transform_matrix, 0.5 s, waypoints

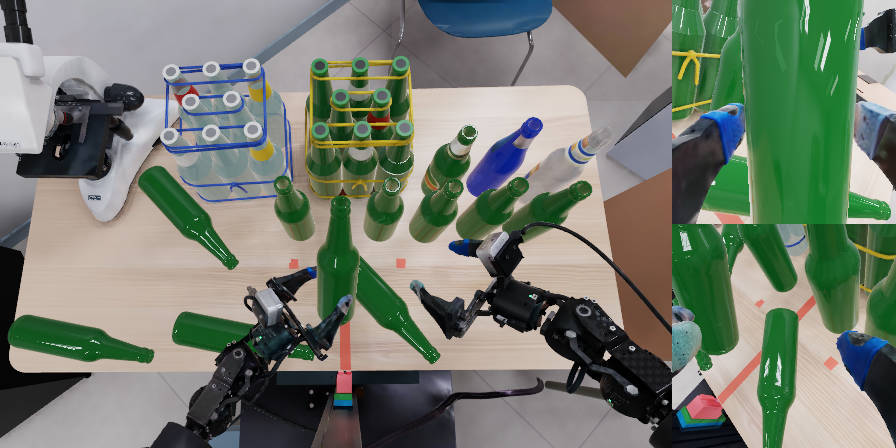R 249 -138 234, 47 73 -49, 67 -66 -34, 92. L 233 13 179, 64 -76 8, -73 -57 38, 65. Camera 155 -4 873, 25 2 -97, -1 -100 -2
right matrix: 0.569 0.672 0.474 0.249 0.165 -0.658 0.735 -0.138 0.806 -0.339 -0.485 0.234; gripper: 0.092
left matrix: 0.245 -0.728 0.640 0.233 0.304 -0.569 -0.764 0.013 0.921 0.382 0.082 0.179; gripper: 0.065

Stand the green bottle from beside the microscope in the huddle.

right matrix: 0.604 0.735 0.309 0.245 0.212 -0.521 0.827 -0.071 0.768 -0.434 -0.471 0.248; gripper: 0.093
left matrix: 0.226 -0.815 0.534 0.235 0.254 -0.480 -0.840 -0.017 0.941 0.325 0.098 0.182; gripper: 0.025
